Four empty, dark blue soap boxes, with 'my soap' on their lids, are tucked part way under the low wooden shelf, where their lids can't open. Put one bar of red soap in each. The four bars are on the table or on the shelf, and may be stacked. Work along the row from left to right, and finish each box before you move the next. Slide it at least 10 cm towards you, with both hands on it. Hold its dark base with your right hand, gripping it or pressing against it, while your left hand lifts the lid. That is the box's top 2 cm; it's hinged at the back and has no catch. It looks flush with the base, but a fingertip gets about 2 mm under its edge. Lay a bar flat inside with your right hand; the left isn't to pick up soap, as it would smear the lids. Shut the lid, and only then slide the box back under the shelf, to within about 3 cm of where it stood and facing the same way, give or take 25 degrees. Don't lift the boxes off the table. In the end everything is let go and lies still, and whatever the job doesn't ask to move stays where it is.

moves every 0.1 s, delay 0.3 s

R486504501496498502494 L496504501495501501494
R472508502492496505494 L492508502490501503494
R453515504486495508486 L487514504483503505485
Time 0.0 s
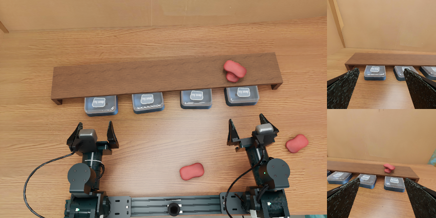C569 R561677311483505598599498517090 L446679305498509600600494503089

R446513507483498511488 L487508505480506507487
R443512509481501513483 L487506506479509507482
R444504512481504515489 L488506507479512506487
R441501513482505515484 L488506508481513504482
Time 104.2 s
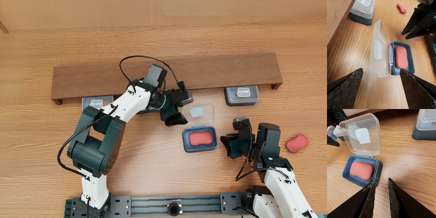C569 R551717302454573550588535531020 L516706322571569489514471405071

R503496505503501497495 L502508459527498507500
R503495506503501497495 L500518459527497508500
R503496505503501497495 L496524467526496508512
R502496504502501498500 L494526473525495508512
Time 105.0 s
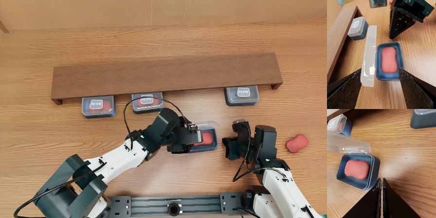C569 R552720302457575549590535525000 L521705301569568526510527404068

R500498502 L481501494483462494481
R500498502 L484508494477454493485
R500498502 L485512496474447490478
R500498502 L485510499475443487485
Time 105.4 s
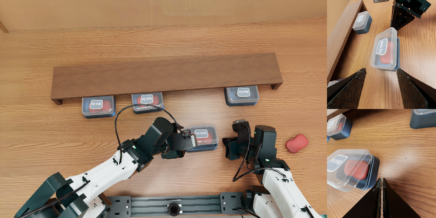C569 R552720302457575550590535525000 L515702298564569535524525406057

R500498502 L485508501479440483479
R500498502 L485509501481439481485
R500498501 L484513501484439480475
L482518501485439480482
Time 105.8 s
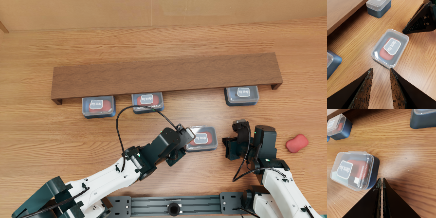C569 R552720302457575550590535525000 L513705296551574543565499424028

L486526501490451485500
L491531503494462489500
L493522503499476493500
L491511501501486497500
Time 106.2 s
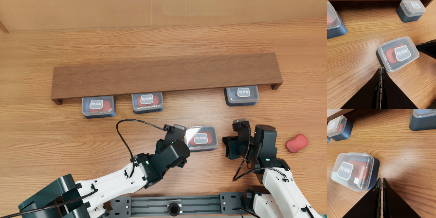C569 R552719302457575550590535525000 L513709295538575554592474471000

L492502501502492499500
L493501500503495500500
L494501499503497501500
L494502499503498501500
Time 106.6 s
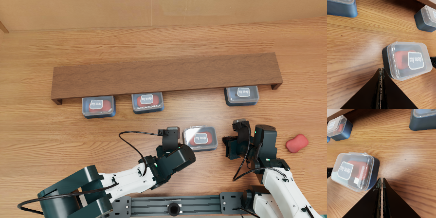C569 R552719302457575550590535525000 L513715296530576558594466495000

L494502499
L496501499
hold
hold
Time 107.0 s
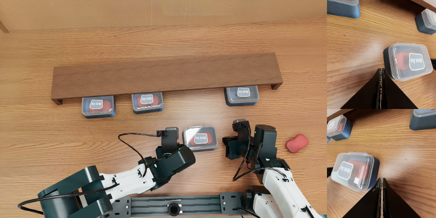C569 R552719302457575550590535525000 L512715296529575560594466497000

hold
hold
hold
R496500498 L505499500500501500500
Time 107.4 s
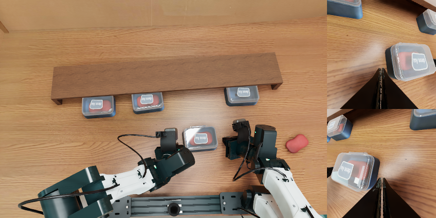C569 R552719302457575550590535525000 L511715296528574561594467497000

R492499496 L510499499500503500500
R486500491500502500500 L520498499500504499500
R484503487499504500500 L528498500500506498500
R481508484496501504500 L537493501500507494500
R480513482493498507500 L541489501499509490500
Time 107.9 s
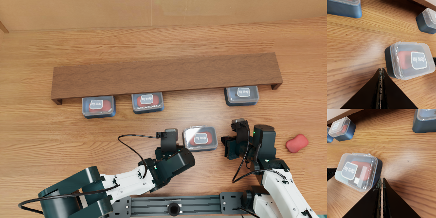C569 R550717302455574551589535528000 L511716295528575560594467496000

R486513485493497506500 L533490500499508491500
R486513484493496506500 L532487500499508491500
R487513492494496505500 L528487508498508492500
R487513501494497505500 L525488517498509493500
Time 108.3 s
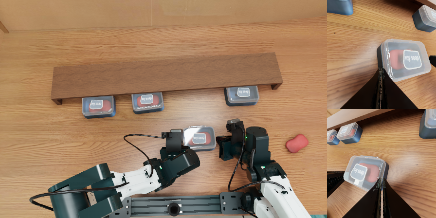C569 R545714302455571554589535528000 L516717296530574561594466494000

R488513515494498504500 L524488533499511493500
R488509528495499504500 L524488543499513494500
R487504539497500504500 L524487551500513495500
R488503541497500504500 L524487552500514495500
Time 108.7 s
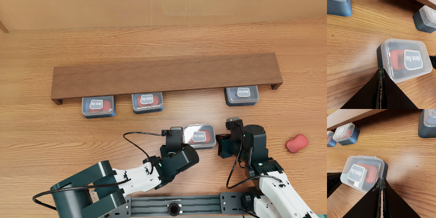C569 R545717305457572554590535525000 L516717299531574560594466493000

R489501543499500504500 L524488552501514495500
R489501544499499503500 L524488552501514494500
R490501544500499503500 L523489552501514495500
R490501545500499503500 L524489552500513494500
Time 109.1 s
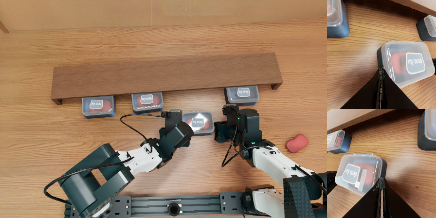C569 R544719319459574553591536520000 L515718315532575558594466491000

R490502537500498503500 L524489543500513494500
R490501530500498503500 L523490535500513494500
R491501515500497503500 L524490519500512494500
R491501505499497503500 L524490508500511494500
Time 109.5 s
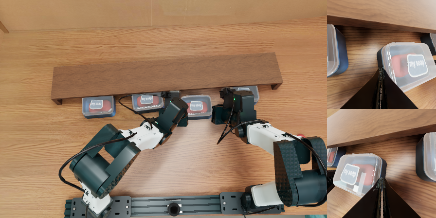C569 R544720335461575553592536518000 L515718333533575558594467489000

R491502499499497504500 L524490501499511494500
R491502498499497504500 L524491501499510494500
R491503498499497504500 L524491500499510493500
R491503498499496503500 L523491500499510493500
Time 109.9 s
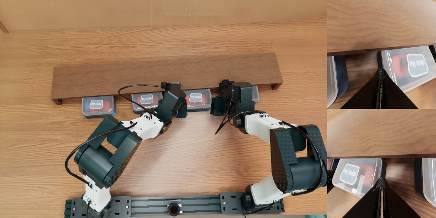C569 R544720341461574554592535517000 L514718339534574558594468487000

R490502498499496503500 L522491499499509493500
R490501497499496503500 L522491498499509493500
R490500496500496503500 L521491497498508493500
R490500496500496503500 L521492496498508493500
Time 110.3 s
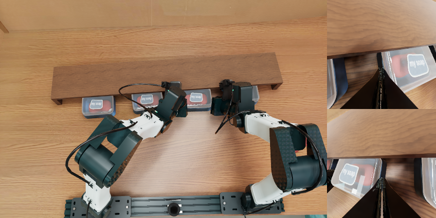C569 R544720342462575554592536516000 L515718340534574557594468485000

R490500496499496503500 L521492496498508493500
R490500496499496503500 L521492496499508493500
R489500496500496503500 L521492496499507493500
R498500498499498501500 L508494498498503496500
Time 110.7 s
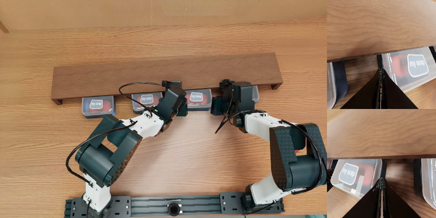C569 R544720342462575554592535516000 L515718341535575557594468485000

R506501499499500499500 L495496500498499499500
R511498499 L488494500
R515496499 L482491501
R516483489 L482477489
R518468480502501497500 L480465477
R528455469505501497500 L495458461
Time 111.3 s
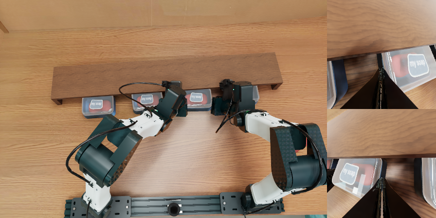C569 R544720341460575553592537517000 L515718340535575556593468484000

R538457457505501496500 L511458453
R559483465502501496500 L538479462500496500500
R571502482502498496500 L551499481500492501500
R578517492500496496500 L559512500500488501500
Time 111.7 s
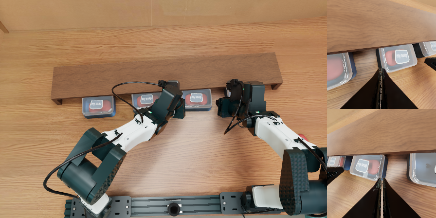C569 R549709334459575552591538517000 L514706333538575555592466481000

R576515499502493496500 L560518507499487502500
R572514509505491495500 L556523514500487502500
R569519515506491494500 L555526521501487502500
R549527518505492495500 L536531528501489502500
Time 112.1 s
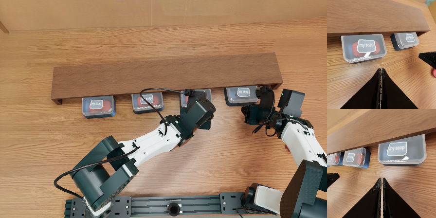C569 R572708328460576552591540511000 L537703324541574553591465479000

R532531519503493495500 L519534531501490502500
R515521511502495496500 L500525524501492503500
R510511504501498496500 L493513516501493502500
R507504499501499496500 L490504513501494502500
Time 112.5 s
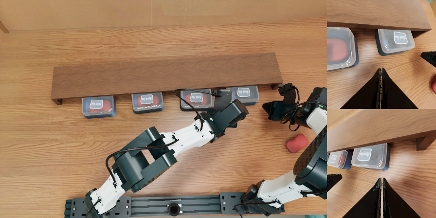C569 R592714334458574553590539517000 L558711328538574555592465484000

R507503499500500497500 L490501513502494501500
R507504498500501497500 L489503512501494502500
R507504498499501497500 L487506511501494502500
R506505497 L489506510501495502500
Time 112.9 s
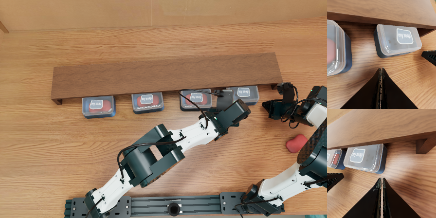C569 R593717337456573552590538521000 L561715330537575555592465485000

R505505496 L491506507500496502500
R504504497 L495505503
R502504497 L498503500
R501503498
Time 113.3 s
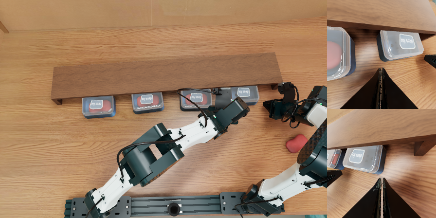C569 R594717337457573553590537522000 L559715332535574557593466488000

R500502498
hold
hold
hold
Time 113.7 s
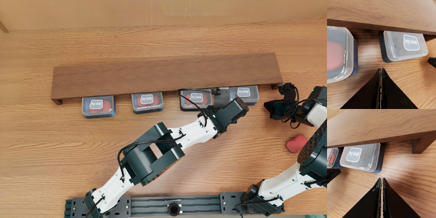C569 R595718337459575553591536521000 L558716333533575558594467489000

R499500508 L500499510
R499500517 L499498521
R499499533 L500497535
R497498543 L502498542
R486499534 L516499526500505498500
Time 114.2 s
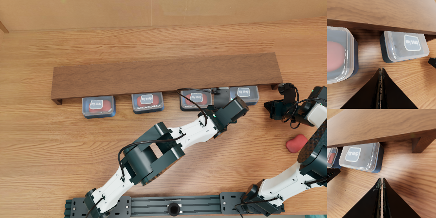C569 R596719337459575552591536520000 L558716334532575558594467490000

R478500519 L528500506500508497500
R470499508500499504500 L538498488499511494500
R464500502499496508500 L544495479499514492500
R471501498498497507500 L536495479499512494500
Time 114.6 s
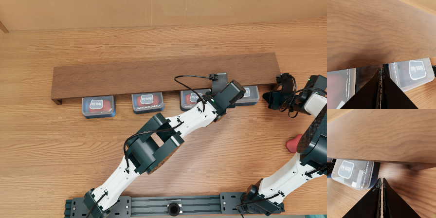C569 R595719347459575552591535521000 L558715348531574560594466493000

R477499498499497507500 L529496482499511495500
R478496487500496506500 L524494472499509495500
R480494476500496506500 L520493461498508496500
R478494456500495506500 L517494441498507496500
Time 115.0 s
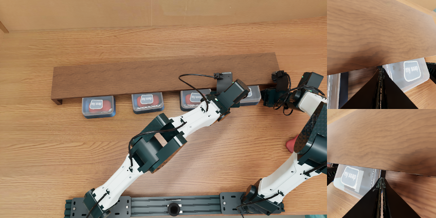C569 R592720349459575552591536520000 L562715348535573559593464490000

R477491446503494506500 L516491426498506495500
R472491440504494505500 L510481425500503492500
R466493441504493506500 L503482425499502492500
R458493443504491507500 L495483429499501492500
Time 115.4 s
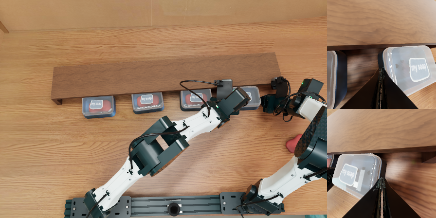C569 R591721340459576550591537518000 L562718340534574558593466489000

R455494444505491507500 L492483431499500491500
R457494452505492508500 L494483441499500491500
R460495460504492508500 L497483450498500491500
R472495476504494508500 L492486466499499494500
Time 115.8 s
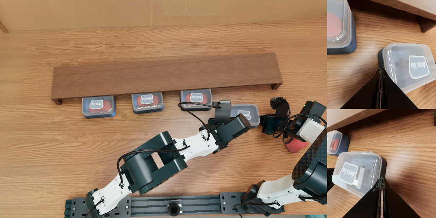C569 R587721321460577549591536519000 L558718319533574559594466490000

R483495486504495507500 L485489477499498498500
R491495493504496506500 L484490485505506505500
R499495496504498504500 L482491489511515512500
R504497498503499501500 L486489493519528520500
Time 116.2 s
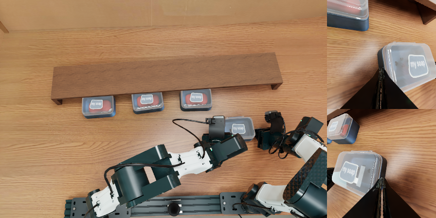C569 R581721310457576548590536523000 L552719307531574559594466493000

R508497500503499500500 L493487496526538526500
R510496501503499499500 L497485497530545531500
R513495503503499498500 L497486496531549535500
R511494508501499502500 L497487496532550536500
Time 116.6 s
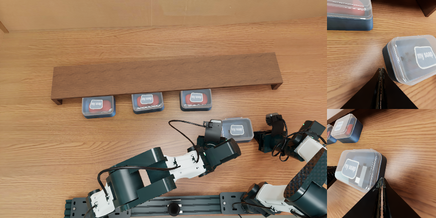C569 R581721308455575549589538524000 L547719305531572562595478478000

R508494511498498506500 L498486497532551536500
R504493515494498510500 L499488496532552536500
R501491518493498513500 L498488497531552536500
R499491518495498513500 L499489496527546532500
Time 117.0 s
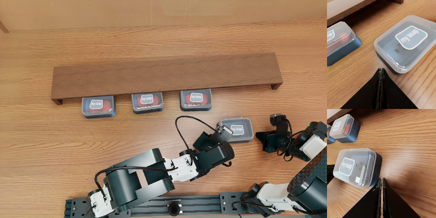C569 R584721308454575547589540523000 L547719305539564566576518437000

R498491517496499512500 L501488494523541526500
R495493512499499508500 L503487493516529515500
R495493510501499504500 L503488493510519508500
R494494507502499502500 L503488493505511502500
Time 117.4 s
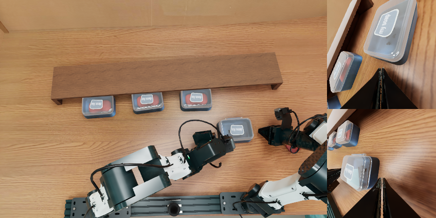C569 R587719311444573539582554518000 L545719305547562563529556423000

R494495506 L502488494503507499500
R495495505 L501488494501505498500
R495495505 L501488494501504497500
R496495505 L502490496500503497500
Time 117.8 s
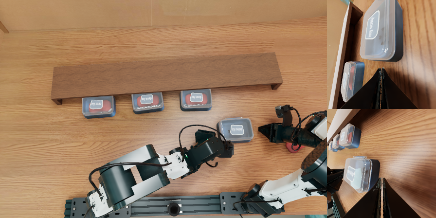C569 R587719312441572537580557518000 L545719305549562561509566425000

R498496504 L501494497
R500497502 L500499498
R500498501
hold
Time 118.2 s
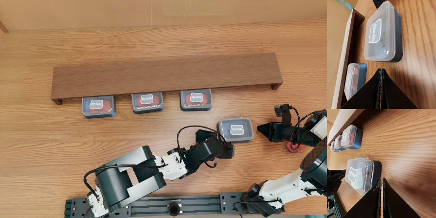C569 R585718313440571538579558519000 L545716304553560560508567426000

hold
hold
R487500494500502501500 L510502499500507501500
R474501487500504502500 L521504498501513502500
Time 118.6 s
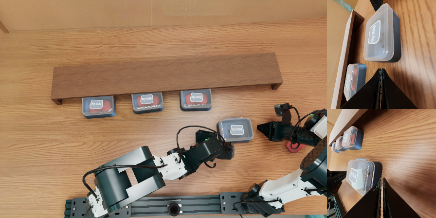C569 R585718313440570538579558519000 L545716304553561559507566425000

R472503485498504504500 L523504498501513501500
R478506486496503506500 L523504498501510499500
R489513489497502504500 L514515495500506500500
R489518485497501504500 L514520492499505500500
R488519484496500505500 L511522491498504501500
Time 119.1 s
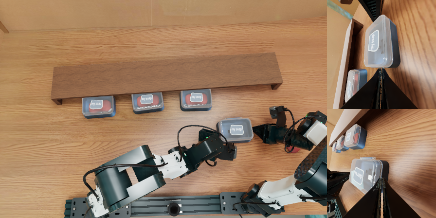C569 R580717312440570540580558518000 L548715303558560555501567426000

R489520484496500505500 L508523492498503502500
R489517485496500505500 L508519491498503501500
R489513485496500505500 L508515491498503501500
R490510487496500505500 L508511492498503501500
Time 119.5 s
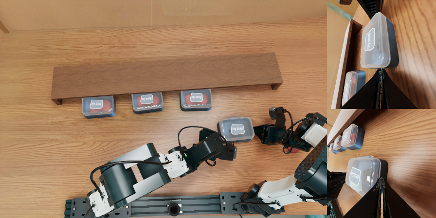C569 R580720312442570542581556518000 L549718304559559555501568426000

R490510487496500505500 L508511491498503501500
R491510487497500504500 L508511491498503501500
R491510488497500504500 L508511491498503501500
R491509489497500504500 L508509492498503500500
R492509489496499503500 L508506493498503500500
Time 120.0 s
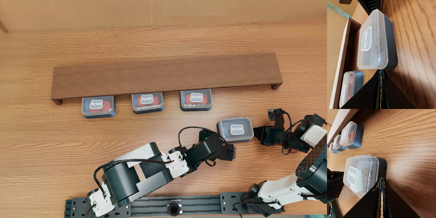C569 R580721311441570542580557517000 L549720304559559555501568426000

R492509489495499502500 L508506493498503500500
R492509489495499502500 L508506493498503500500
R492509489495499502500 L508506493498503500500
R492509489495499502500 L508503495498502499514
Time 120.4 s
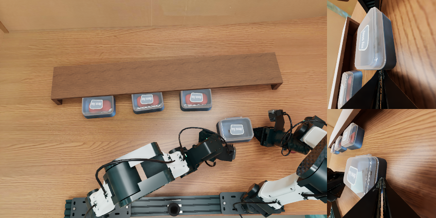C569 R580721311441568543579558518000 L549721304559560555500568426000

R492509489495499502500 L508500496498502498510
R492509489495499502500 L508499497498502499515
R492509489495499502500 L508500496497504500508
R492509489495499502500 L509498498497506501517
R492509489495499502500 L509497499496507502514
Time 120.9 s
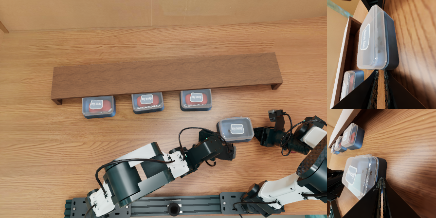C569 R580721311441568544579558518000 L549720305558558557502569427011

R492509489495499502500 L510497499496509503522
R492509489495499502500 L510497500496510503516
R492509489495499502500 L510497500495511503525
R491509489495499502500 L511497501495511504518
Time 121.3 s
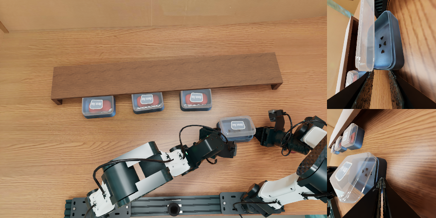C569 R580721311441568544579558518000 L549718307557559557502569428033

R491509489495499502500 L511498501492510502526
R491509489495499502500 L511498502490509500518
R491509489494499502500 L510501500489507499515
R491509489495499502500 L510503498489506498507
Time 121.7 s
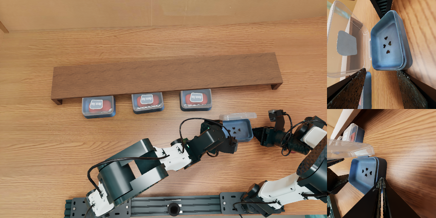C569 R580721311441568544579558518000 L550715310557562554495568426065

R492509489495499502500 L509503496492505498500
R492509489494499502500 L509504495494504498500
R492509489494499502500 L509504495495503499500
R492509489495499502500 L509503495495503499500
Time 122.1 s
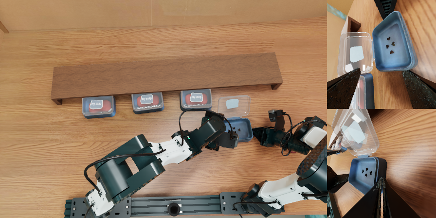C569 R580721311441567544579558518000 L550714312558566547492562422084

R492509489495499502500 L508503495495503498500
R492509489494499502500 L508503495496503498500
R492509489494499502500 L508503495496503498500
R492509489495499502500 L508503495497502498500
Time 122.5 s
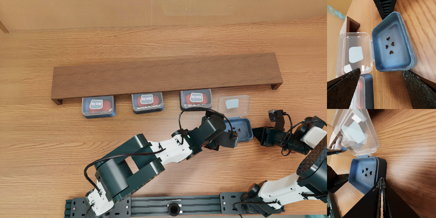C569 R580721311440567544579558518000 L550714312558567546491561421084

R492509489495499501500 L508503495497502498500
R498504494495498500500 L500503498496499499500
R505499499495497498500 L492502501496496499500
R515496500496497498500 L482498500496496498500
R523493503498497498500 L472494500497496499500
R530470501499499496500 L461485503495497499500
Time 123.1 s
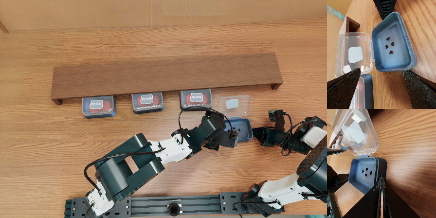C569 R580721311440568543579559517000 L550714312559567545491560421084

R537447499500501493500 L456472512494496498500
R542451498491509485519 L464469519485495496500
R547464498483515478519 L476475518477496494500
R544481491473525478528 L490479518471496491500
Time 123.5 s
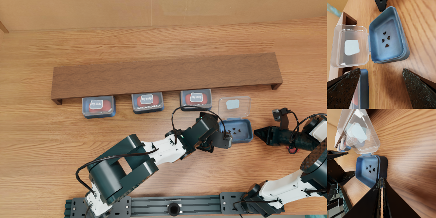C569 R582716308435567535574566512000 L543714311559570541493555417084

R543489485468533478517 L499477519470496489500
R543490484469539477524 L502483517467496489500
R544488485471543475517 L500491514465496490500
R544487486476546473523 L500492514465495490496
